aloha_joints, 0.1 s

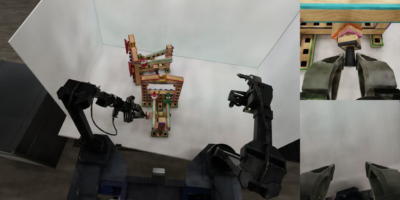R joints -21 -32 42 2 68 -2, 220 -359 253, 18 -6 -98, -33 -94 -1, 55. L joints -11 8 57 -77 45 -36, 223 97 94, 1 -70 -72, -100 -3 2, 18. Camera -197 31 996, 50 3 -87, 7 -100 1
[-0.186, 0.145, 1.002, -1.343, 0.793, -0.633, 0.26, -0.365, -0.559, 0.729, 0.032, 1.190, -0.042, 0.81]

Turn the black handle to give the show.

[-0.178, 0.142, 0.988, -1.348, 0.796, -0.653, 0.00, -0.365, -0.559, 0.729, 0.032, 1.190, -0.042, 0.82]
